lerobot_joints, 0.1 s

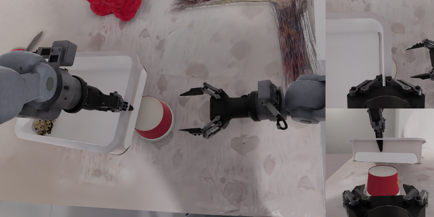R joints -156 -62 76 97 72 31 -16, 354 153 78, -2 97 -24, 100 2 -1, 89. L joints 85 70 -11 -121 -145 21 23, 347 265 143, 10 -30 -95, -14 -95 28, 6. Camera 150 0 859, 26 24 -94, 6 -97 -23
{"right_j1.pos": -156.2, "right_j2.pos": -62.2, "right_j3.pos": 76.4, "right_j4.pos": 96.9, "right_j5.pos": 72.2, "right_j6.pos": 31.0, "right_j7.pos": -16.0, "right_grip.pos": 99, "left_j1.pos": 85.3, "left_j2.pos": 70.1, "left_j3.pos": -11.3, "left_j4.pos": -121.5, "left_j5.pos": -145.5, "left_j6.pos": 20.9, "left_j7.pos": 22.9, "left_grip.pos": 7}

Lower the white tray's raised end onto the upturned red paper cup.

{"right_j1.pos": -156.2, "right_j2.pos": -62.2, "right_j3.pos": 76.4, "right_j4.pos": 96.9, "right_j5.pos": 72.2, "right_j6.pos": 31.0, "right_j7.pos": -16.0, "right_grip.pos": 100, "left_j1.pos": 86.7, "left_j2.pos": 71.0, "left_j3.pos": -13.0, "left_j4.pos": -122.4, "left_j5.pos": -146.7, "left_j6.pos": 19.7, "left_j7.pos": 21.1, "left_grip.pos": 0}
